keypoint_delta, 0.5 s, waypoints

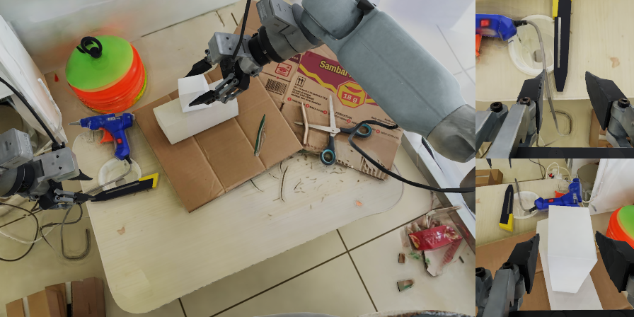R -86 848 436, -79 58 -18, -22 0 98, 51. L -271 909 270, 43 89 14, 31 0 -95, 36. Camera 982, 0 94 34, 100 0 0

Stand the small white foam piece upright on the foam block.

R540441509501499497499499505 L500500500501500496500500505
